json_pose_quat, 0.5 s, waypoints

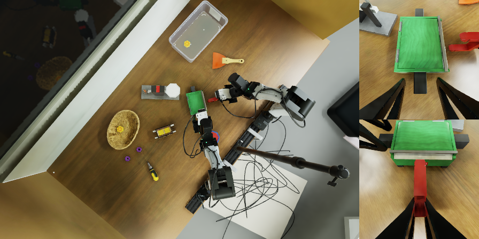R 267 -145 38, 37 53 -76, 81 -59 -2, 16. L 286 12 44, 53 -40 -75, -60 -80 0, 55. Camera 314 157 1424, 4 -5 -100, -77 -64 0
{"right": {"position": [0.267, -0.145, 0.038], "rotation": [0.164, -0.839, -0.422, -0.303], "gripper": 0.016}, "left": {"position": [0.286, 0.012, 0.044], "rotation": [0.113, 0.887, -0.298, 0.335], "gripper": 0.055}}

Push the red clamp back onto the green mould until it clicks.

{"right": {"position": [0.273, -0.143, 0.037], "rotation": [0.156, -0.846, -0.410, -0.303], "gripper": 0.000}, "left": {"position": [0.285, 0.009, 0.036], "rotation": [0.108, 0.890, -0.305, 0.322], "gripper": 0.052}}
